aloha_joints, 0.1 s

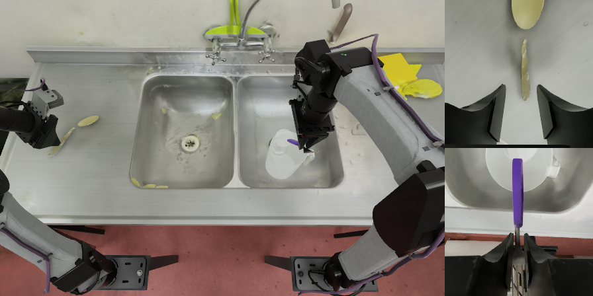R joints 14 107 94 -76 1 9, 308 -211 296, 2 -2 -100, 8 -100 2, 14. L joints 36 123 95 -56 24 75, 365 507 202, 31 -27 -91, -65 -76 0, 44. Camera 55 -5 870, 38 0 -92, 1 -100 0
[0.627, 2.140, 1.655, -0.982, 0.416, 1.308, 0.51, 0.241, 1.868, 1.644, -1.333, 0.018, 0.161, 0.16]

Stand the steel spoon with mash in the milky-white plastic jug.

[0.626, 2.137, 1.648, -0.977, 0.419, 1.303, 0.51, 0.241, 1.875, 1.639, -1.327, 0.020, 0.160, 0.00]
